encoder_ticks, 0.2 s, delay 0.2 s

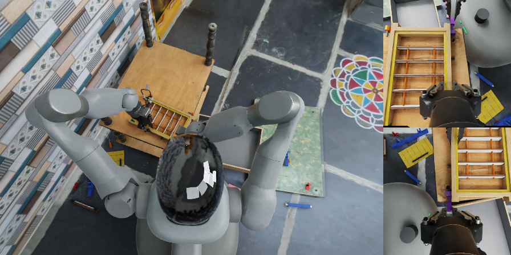R joints 64 81 -101 122 133 -31 20, 287 52 380, 6 21 -98, 95 -33 -1, 13. L joints 103 54 -38 -108 -50 -4 40, 371 237 377, -9 -23 -97, -94 33 1, 20. Camera -41 0 1533, 36 2 -93, 9 -100 2
2774,2970,898,3433,3563,1693,2270,13,3222,2660,1610,818,1476,2000,2506,20

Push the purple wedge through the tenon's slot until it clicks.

2772,2972,898,3430,3563,1694,2272,0,3222,2660,1611,817,1477,2001,2505,0
